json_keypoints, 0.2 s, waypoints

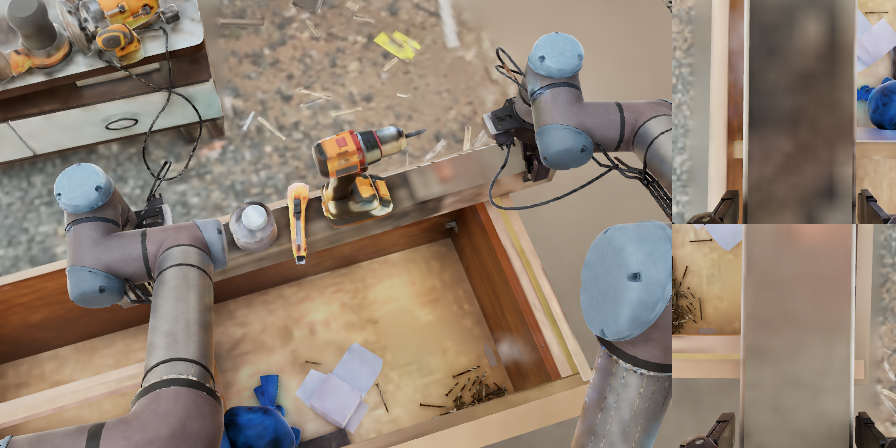R 630 -418 461, -2 -4 -100, 100 -8 -1, 87. L 692 289 429, -3 -4 -100, -100 9 2, 87. Camera 132 148 1641, 39 -16 -91, -37 -93 0
{"right": {"points": [632.2, -412.9, 580.5, 577.1, -413.2, 461.2, 683.6, -422.1, 459.9]}, "left": {"points": [695.0, 293.7, 549.1, 638.4, 293.9, 430.5, 745.0, 284.5, 427.9]}}

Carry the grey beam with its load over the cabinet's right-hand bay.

{"right": {"points": [634.6, -410.8, 642.0, 579.1, -411.0, 522.7, 686.4, -419.6, 521.4]}, "left": {"points": [696.5, 295.7, 613.9, 640.6, 295.5, 494.8, 747.8, 286.8, 493.1]}}
